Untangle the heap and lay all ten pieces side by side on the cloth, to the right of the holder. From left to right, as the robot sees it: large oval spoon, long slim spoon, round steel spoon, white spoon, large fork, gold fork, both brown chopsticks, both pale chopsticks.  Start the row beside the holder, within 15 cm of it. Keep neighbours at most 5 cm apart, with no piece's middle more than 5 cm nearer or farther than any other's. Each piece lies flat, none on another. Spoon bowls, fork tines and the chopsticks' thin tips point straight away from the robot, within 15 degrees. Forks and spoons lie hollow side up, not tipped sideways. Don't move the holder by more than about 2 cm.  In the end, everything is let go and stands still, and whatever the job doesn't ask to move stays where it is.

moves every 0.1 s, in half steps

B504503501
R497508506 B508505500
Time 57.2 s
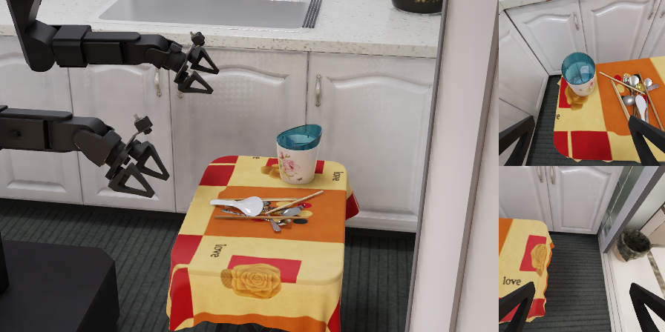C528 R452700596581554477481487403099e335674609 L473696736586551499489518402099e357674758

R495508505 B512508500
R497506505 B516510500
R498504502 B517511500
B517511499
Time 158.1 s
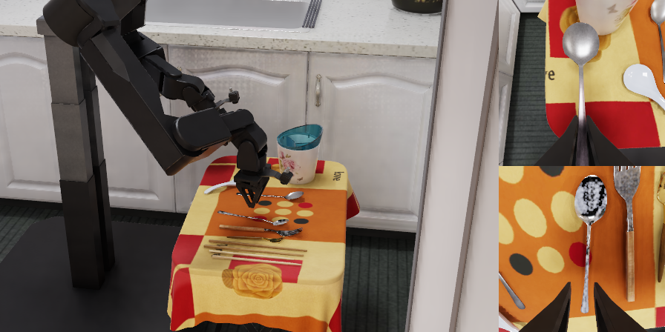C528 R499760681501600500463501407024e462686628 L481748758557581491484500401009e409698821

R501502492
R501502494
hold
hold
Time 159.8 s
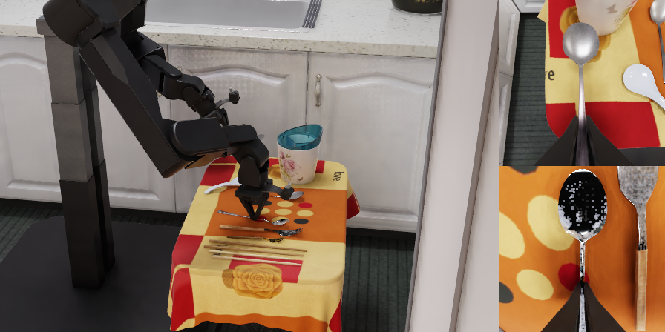C528 R500770680501600500461500408004e460690630 L481748758557581491484500401009e409698821

R499502504
R498502502
R498502502
R498494502
R500486502
R505466505500496500497
R509446509502492498497
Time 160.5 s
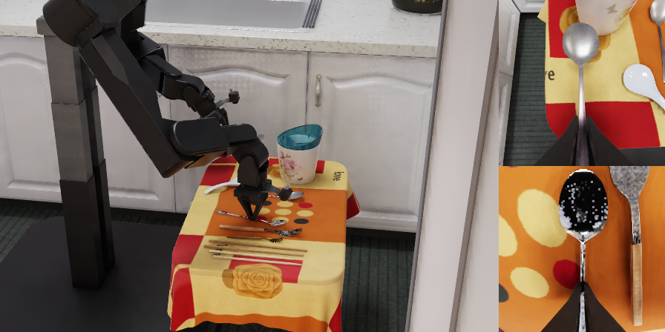C528 R498769680498600499460498408004e461689631 L481748758557581491484500401009e409698821

R530432536503482495497
R555420558503476493497
R571448578501472494497
R569478609503470495497
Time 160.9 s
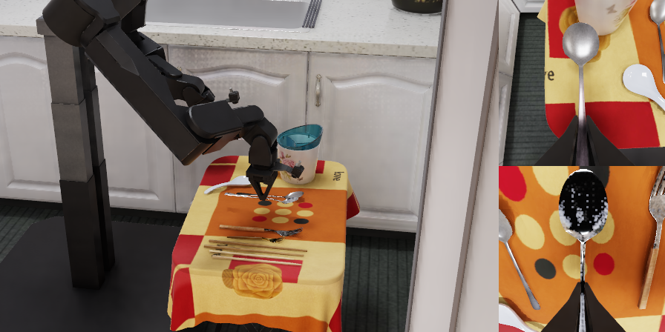C528 R506759691500600501474501403004e470682636 L481748758557581491483500401009e409698821

R542524572500478498497
R526552522498486498497
R514552486494496499497
R509542476494502501497
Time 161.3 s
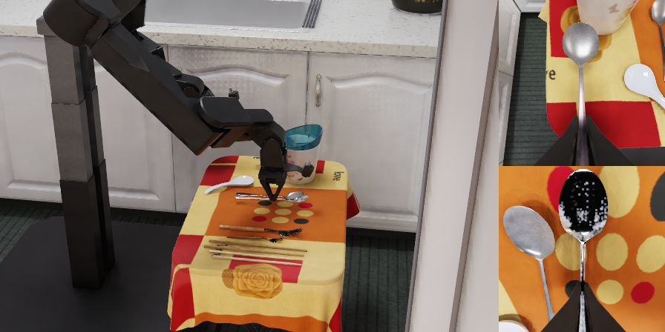C528 R512767698500600501483501401004e474682647 L481748759557581491484500401009e409698821

R498520498
R498502510
R502494512
R503494510
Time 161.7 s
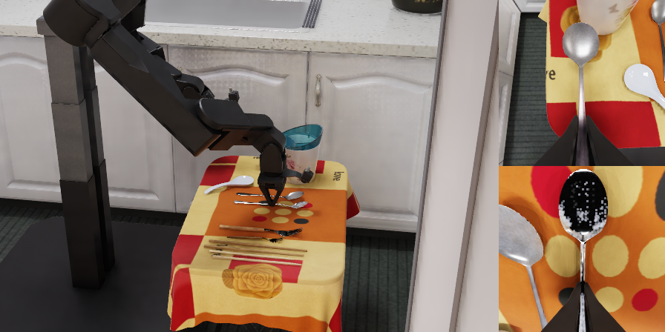C528 R512769697499600501483501402004e473683648 L481748759557581491484500401009e409698821

R503494510
R501494508
R503494506
R503494504
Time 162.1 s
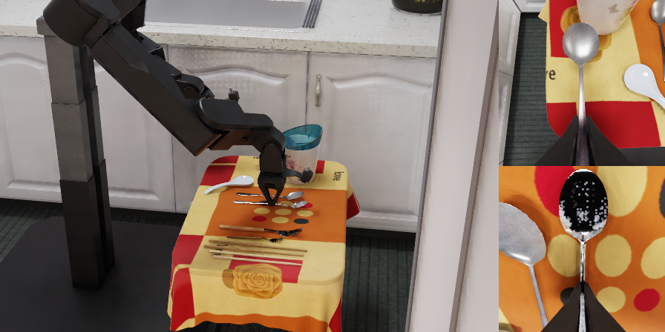C528 R511769698500600501483501401004e473683648 L481748759557581491484500401009e409698821

R503494504
R501496504
R500496502
hold
R500498502500500500521
R498498502500500500521
R498498502500500500517
hold
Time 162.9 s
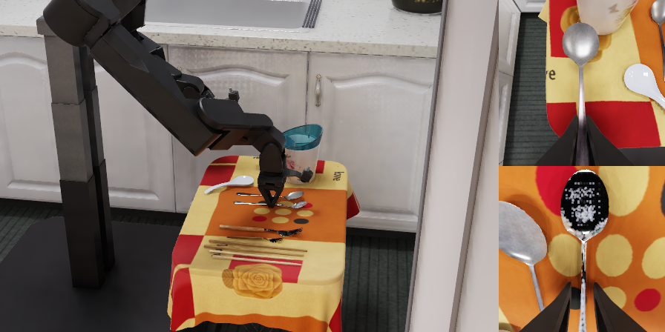C528 R511769698500600501483501401023e473683649 L481748759557581491484500401009e409698821

hold
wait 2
R500488502
R500480502
R502460500
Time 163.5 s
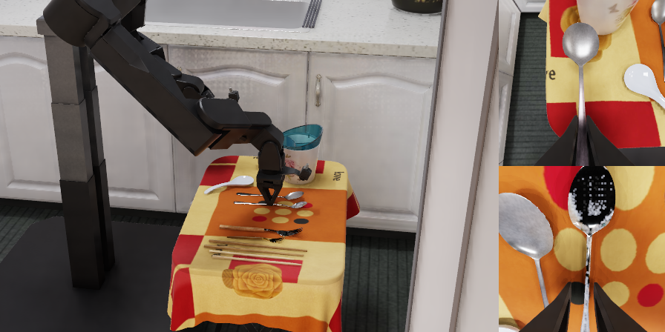C528 R510768700499600501484501401023e474682648 L481748759557581491484500401009e409698821

R509440493
R489422510499494496510
R460420516497490496510
R417448543500472500506
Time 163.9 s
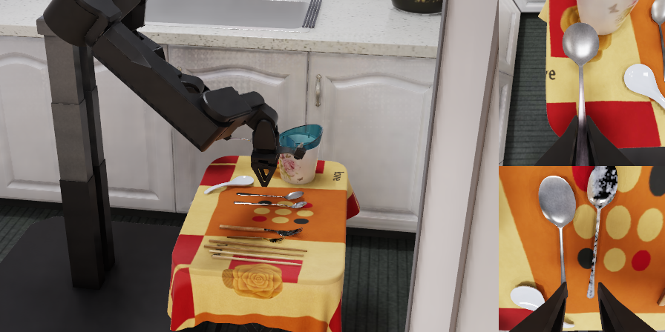C528 R505755705500600500489500401032e476678647 L481748759557581491484500401009e409698821

R398470564502460500500
R392486565500444500500
R389490571502432500500
R409502566502428498500
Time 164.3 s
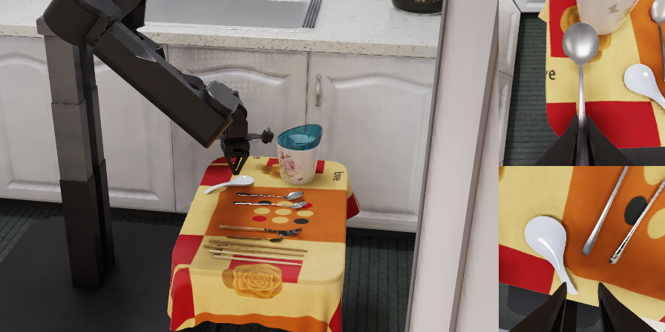C528 R486753715500600500521500402032e478677651 L481748758557581491484500401009e409698821

R431518553502432500500
R470534517496464499500
R497540496495492497500
R513528490e486522498
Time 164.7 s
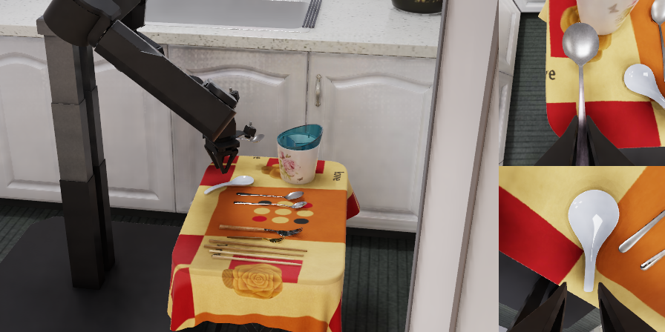C528 R477757723500600502551501414032e479676658 L481748758557581491484500401009e409698821

R510518486496504501500e489516494
R500512490499504504500
R510506488498506500500
R512506488498506498500
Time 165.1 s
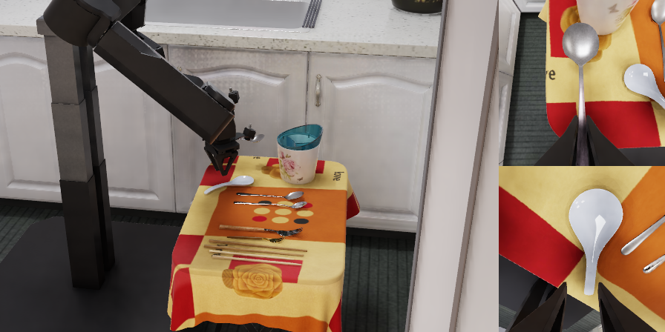C528 R477758723501600501551501414032e478678658 L481748758557581491484500401009e409698821

R510506488498506498500
R507504491
R503502493
R503502493
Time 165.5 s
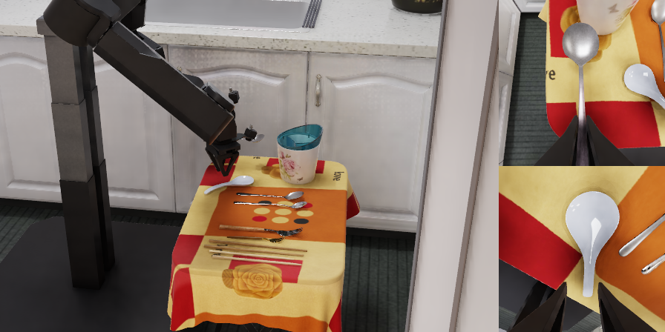C528 R477759723501600501550500414032e478678658 L481748758557581491484500401009e409698821

R503502493
R501500494
R501500496
hold
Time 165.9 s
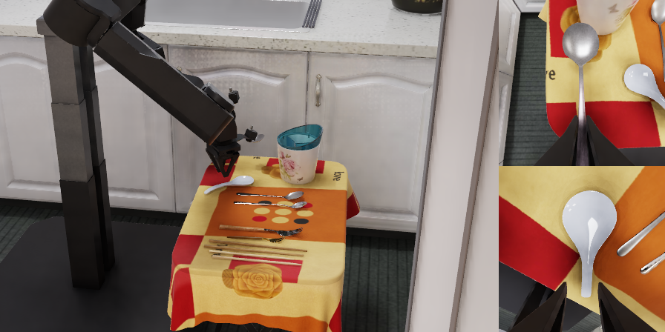C528 R478759723501600501550500413032e478678657 L481748758557581491484500401009e409698821

hold
hold
R500516500
R500534500
R500544498
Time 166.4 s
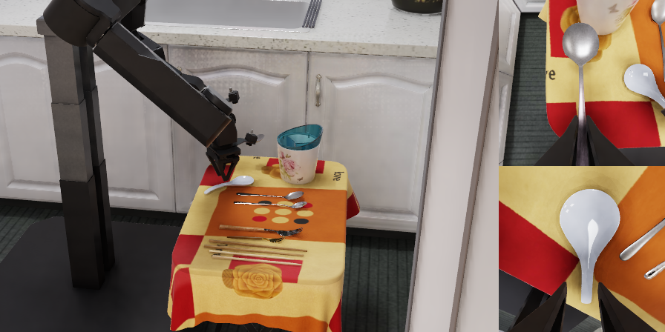C528 R478763722501600501549500413032e477680658 L481748758557581491484500401009e409698821

R500540500
R502524502
R499514506
R499504508
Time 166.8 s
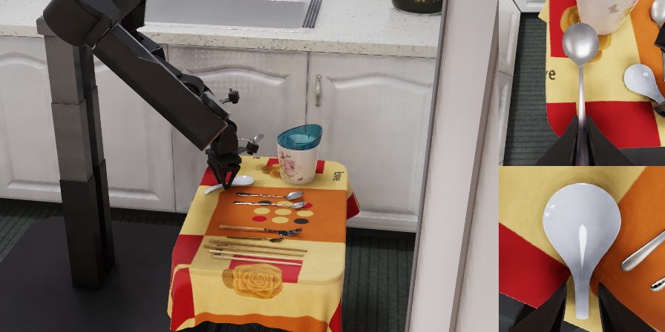C528 R478768721501600500548500412032e475683658 L481748758557581491484500401009e409698821

R498500510
R496498511500498500467
R498496510500498500467
R498496510500498500481
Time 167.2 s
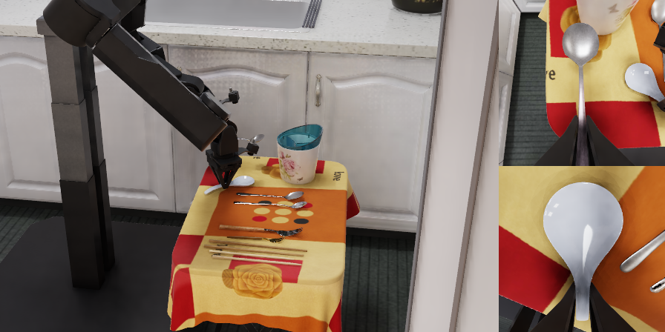C528 R479768721501600500548499412013e475683658 L481748758557581491484500401009e409698821

R498498510502498500488
R496496511502496500488
R495496509500498500488
R497488509
R499480506
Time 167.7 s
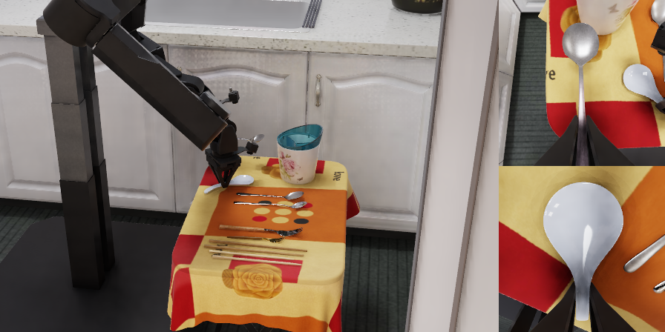C528 R478768722501600500548499412013e475683658 L481748758557581491484500401009e409698821

R504458501502502500490
R504440499502506502490
R523430464504516501490
R540430431506526501490
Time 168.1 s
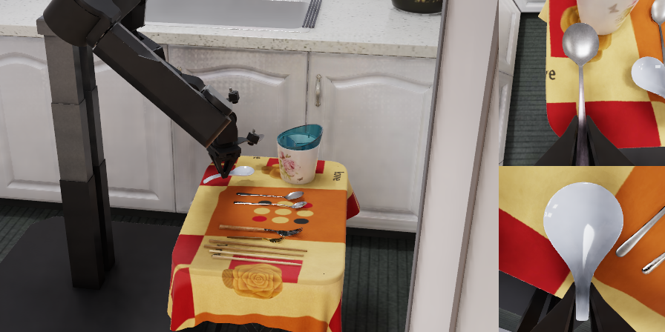C528 R479759720500600500542500409013e476680655 L481748759557581491484500401009e409698821

R547456382502536502490e485482373
R551474365502538502490e470488365
R547480370504538501490
R542482372505540503490
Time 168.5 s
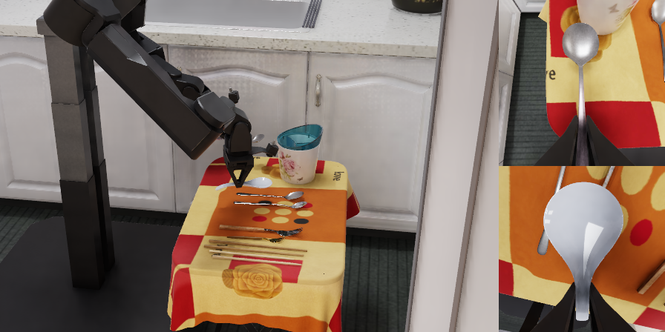C528 R490755695499600500517501401013e472677633 L481748759557581491484500401009e409698821

R539496381507538503490
R537512385504538501490
R520544418503532504490
R510568448500528502490
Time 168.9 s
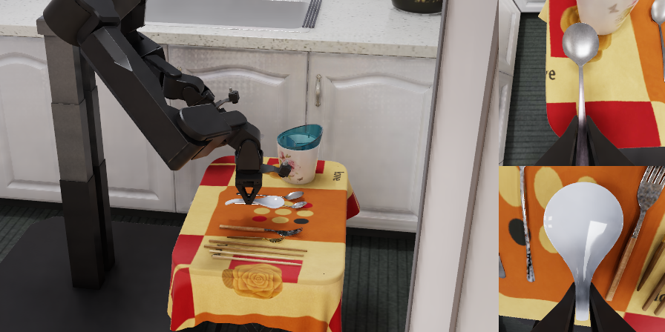C528 R496759679500600504496504400013e465678621 L481748758557581491484500401009e409698821

R498564474499516504490
R496546486499508504490
R506516501
R505500507
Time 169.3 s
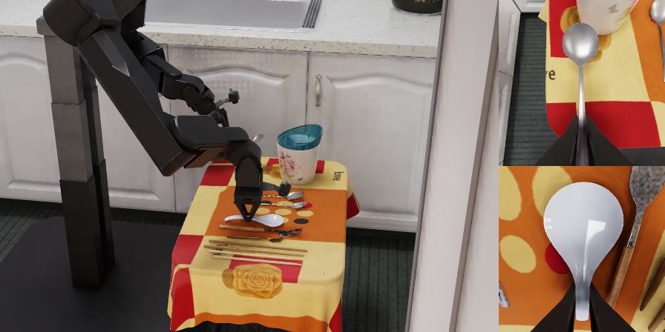C528 R496768675498600503491502400013e462682622 L481748758557581491484500401009e409698821

R501496504
R502496502
R501496504
R500496502
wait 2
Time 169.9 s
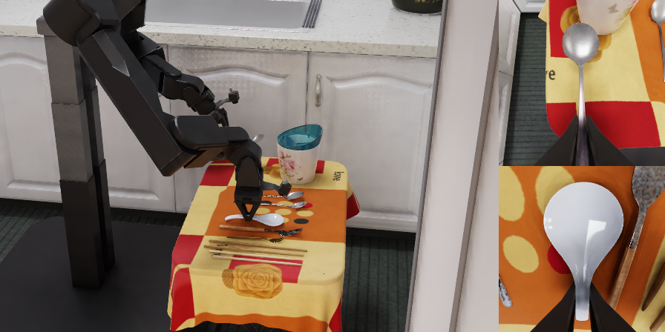C528 R496767676498600503491503400013e462682622 L481748758557581491484500401008e409698821

hold
R500498500502500500522
R500498500500500500522
R500498498500500500519
hold
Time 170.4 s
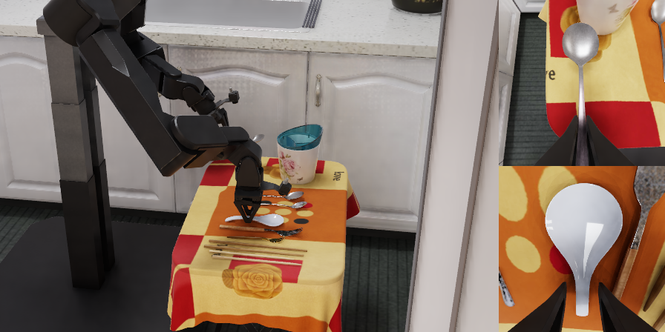C528 R496767676498600504491504400033e461682622 L481748758557581491484500401008e409699821

hold
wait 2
R500490498 L503500479
R500482500 L506500461498500500493
R504458501 L511504426494500501493
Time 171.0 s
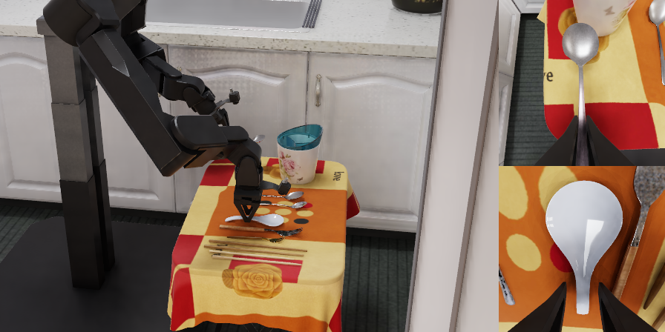C528 R496767676498600504491504401033e462682622 L481748757557581491484501401008e410699820

R504440501 L514506403492500501493
R511412478499502496517 L514510379492502501493
R516396457497504494517 L517510370492502501493
R510408422497504494510 L520512362490502503493
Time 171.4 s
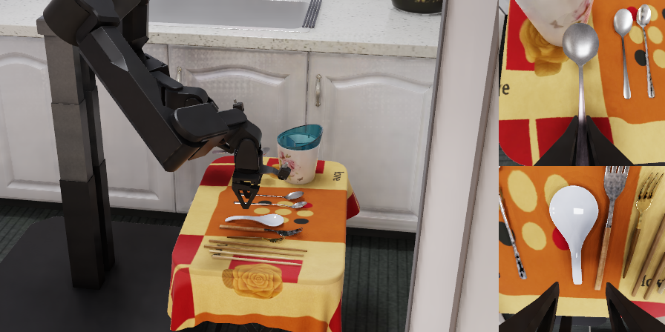C528 R495754674497600503488503401049e463676616 L485749738557581488483497401008e415710804

R507430396497504494500 L524510365492500501493
R500450389495506495500 L533510368494502501493e534536376
R501458401495506497500 L539512369494502503493
R505464437 L546512374494500503493
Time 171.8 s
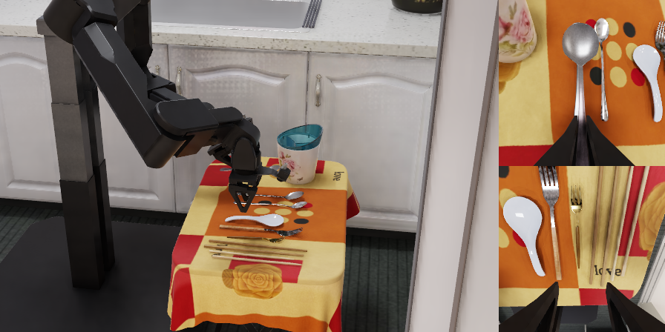C528 R494745654499600500485500401049e456666602 L491750713557581484483493402008e422718782

R509470452499502496500 L550510375496502501493
R508478473 L545526384496502501493
R506484489 L538544389494502503493
R508486499 L516570433497502507493
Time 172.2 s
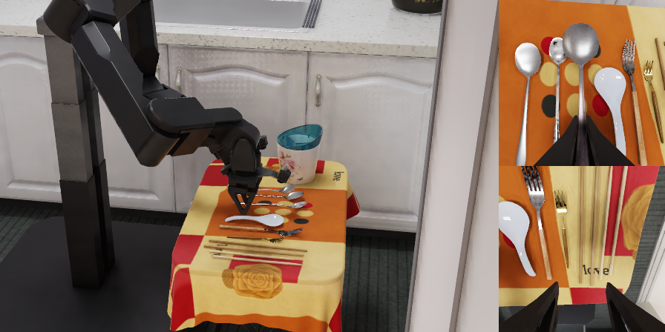C528 R494743648499600499483499401049e454663598 L501755689558578479481488403008e431718762

R508486499 L504580471
R506486499 L500568500e511496492
R508486499 L496554503503498506493e514496498
R506490497 L503520495
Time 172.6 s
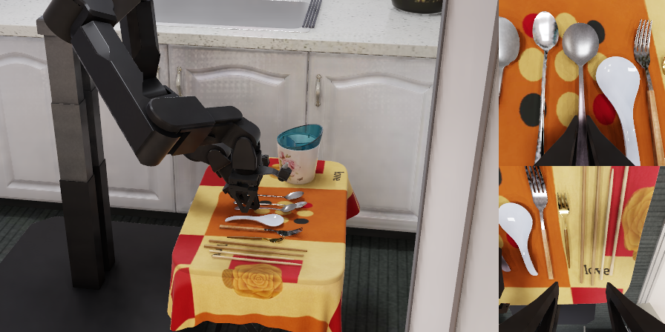C528 R495742649500600500484500401049e454662598 L502766688557580480483488402008e433718759

R501494496 L501506494
R499496496 L497502494
L497500492
L499500494
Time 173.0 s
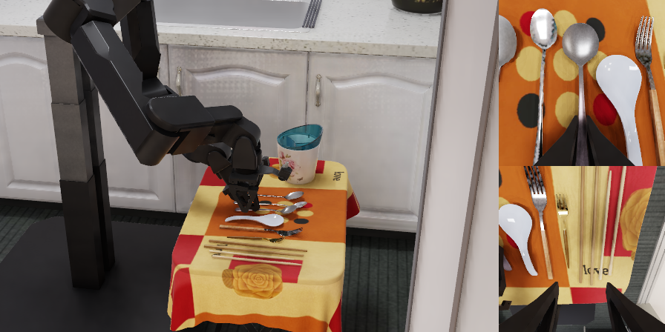C528 R495742648500600500484500401049e454662598 L502767688557580480482489402008e433718759

L499498496
L499498496
L499498496
hold
L500498498500500500522
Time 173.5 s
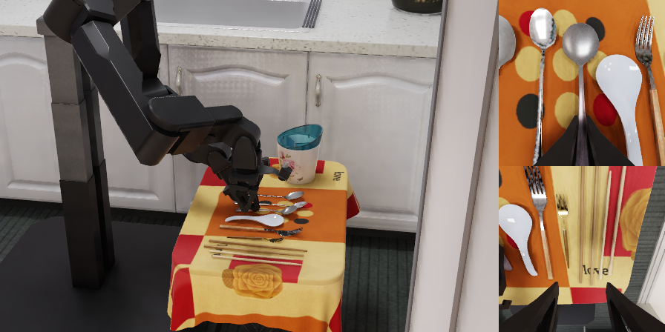C528 R495742648500600500484500401049e454662598 L502767688557580480482489402010e434718759

L500498498500500500522
L500498498500500500519
hold
hold
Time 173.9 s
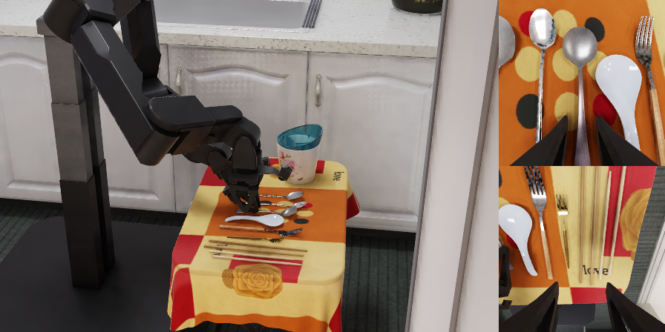C528 R495742648500600500484500401049e454662598 L502767688557580480482489402029e434718758

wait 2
L500488498
L498480498
L500454498
L502430498500500498500
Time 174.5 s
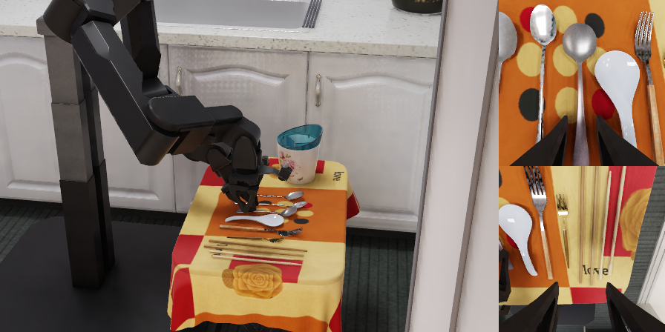C528 R495742648500600500484500401049e454662598 L500765688554582482483490402030e435718759

L497406523502500502520e532492536
L496394553507500505520e545490558
L500400593509500503512
L490414607507498505500
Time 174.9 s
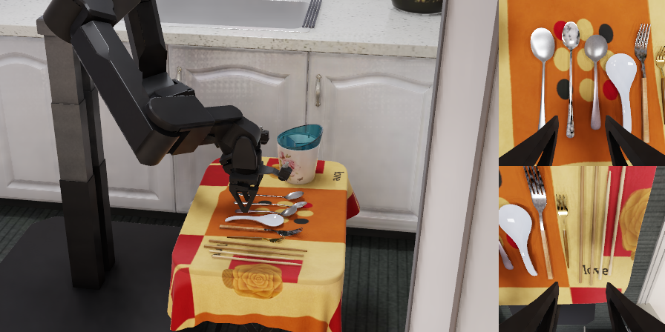C528 R495742648500600500483500401049e454662598 L497749699546588488484495401049e440716768

L485432603509500505500
L486442591507502503500
L492452566504500501500
L496460551502500500500
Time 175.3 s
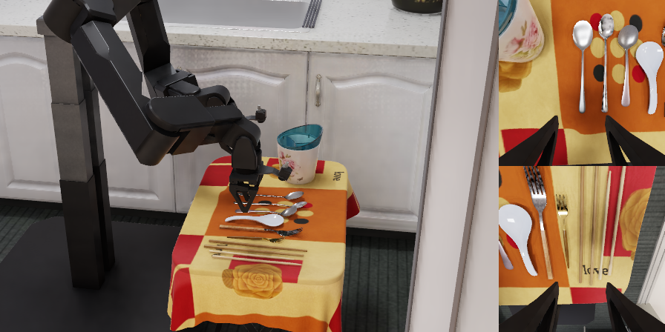C528 R495742648500600500483500401049e454662598 L493741714540591493484499401049e442714782

L500474528
L507482519
L506488511
L506488511
